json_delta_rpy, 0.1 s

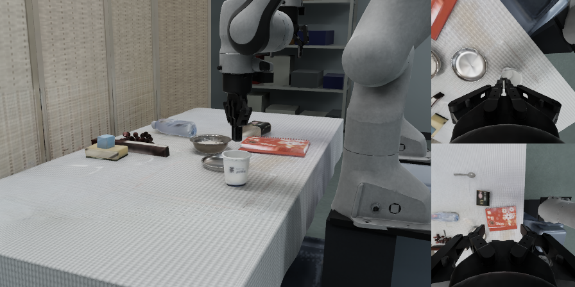R 325 -257 299, -1 0 -100, -100 1 1, 85. L 332 173 129, -2 2 -100, -71 70 3, 5. Camera -55 1204 399, 38 -89 -26, -92 -40 0

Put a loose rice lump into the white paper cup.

{"left": {"position": {"x": -1.7, "y": 2.5, "z": 0.1}, "grip": 0.00}}
